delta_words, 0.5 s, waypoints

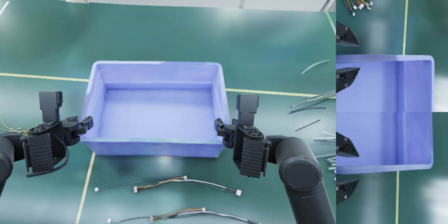R 198 673 321, 1 74 67, 100 2 -3, 42. L -282 672 330, 3 74 67, 100 -2 -2, 41. Camera 834, 0 88 47, 100 0 0

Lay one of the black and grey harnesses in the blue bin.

R left 3 down 3 near 2 tipaway 0 open 8 L down 3 near 2 tipright 1 open 9
